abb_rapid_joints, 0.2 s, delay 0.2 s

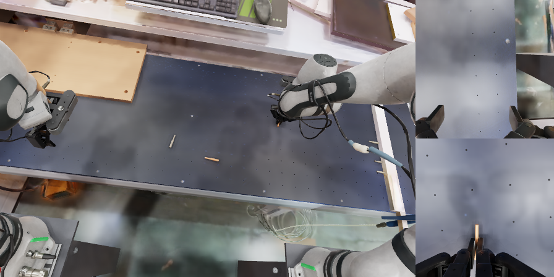R joints 6 31 4 -124 -5 154 21, 547 -348 13, 0 0 -100, -14 -99 0, 7. L joints 17 -23 -28 -170 -20 149 102, 314 419 130, 0 -1 -100, -100 9 0, 89. Camera 0 1 838, 46 -6 -89, 9 -99 11
T_ROB_R: MoveAbsJ [5.8,31.0,4.3,-123.9,-4.6,154.3,20.9], vmax, fine, tool0;
T_ROB_R: g_MoveTo 7.0;
T_ROB_L: MoveAbsJ [16.6,-22.8,-27.6,-170.5,-20.1,148.7,102.4], vmax, fine, tool0;
T_ROB_L: g_MoveTo 89.2;

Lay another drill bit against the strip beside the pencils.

T_ROB_R: MoveAbsJ [5.0,27.7,4.9,-125.0,-4.4,152.1,19.6], vmax, fine, tool0;
T_ROB_R: g_MoveTo 0.2;
